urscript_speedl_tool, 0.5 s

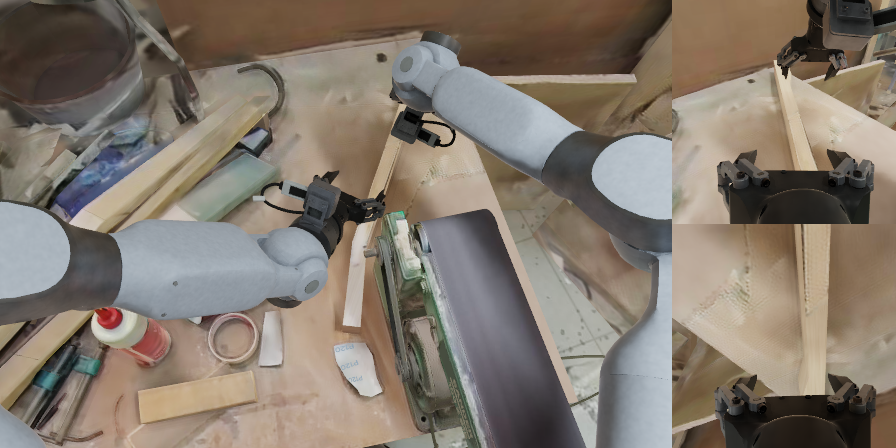R 179 781 636, 15 85 51, -91 -7 40, 90. L 45 768 455, 37 54 76, 90 0 -44, 90. Camera 883, 0 90 43, 100 0 0

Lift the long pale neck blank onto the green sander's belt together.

speedl(in_tool([0.013, 0.066, -0.003, 0.01, -0.06, -0.21]), a=5) # right
rq_move(0) # right
speedl(in_tool([0.000, 0.000, 0.000, 0.00, 0.00, 0.00]), a=5) # left
rq_move(0) # left
